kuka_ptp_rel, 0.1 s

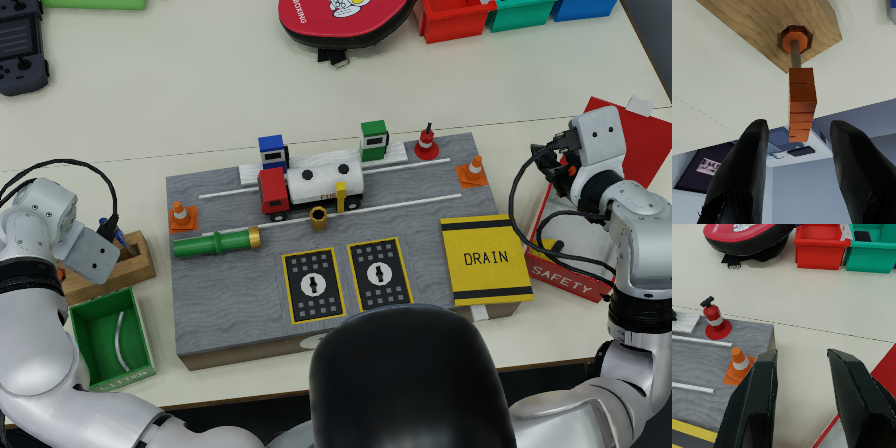R joints -21 -46 -25 -15 32 70 26, 363 -274 190, 89 18 -42, 20 -98 0, 28. L joints -76 71 -79 43 29 -30 -66, 341 378 129, 22 41 -88, -89 46 0, 33. Camera -55 55 849, 46 -7 -88, -14 -99 0

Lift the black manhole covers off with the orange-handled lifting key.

R: GRIP(29.4)
L: PTP_REL {A1 0.17, A2 -0.62, A3 -0.18, A4 1.36, A5 0.34, A6 -0.42, A7 0.78}
L: GRIP(34.3)
